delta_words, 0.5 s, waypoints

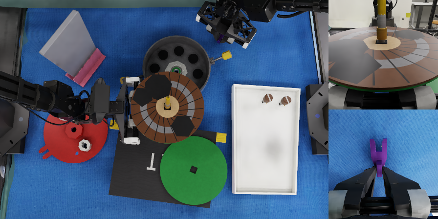R 144 761 371, 0 100 3, 84 1 -54, 7. L -9 655 141, 100 -1 0, 0 -1 -100, 7. Camera 792, -2 98 21, 100 2 0

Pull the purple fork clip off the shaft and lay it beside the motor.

R right 4 down 12 near 2 ccw 1 tipright 1 close 7 L right 0 tipaway 0 close 7
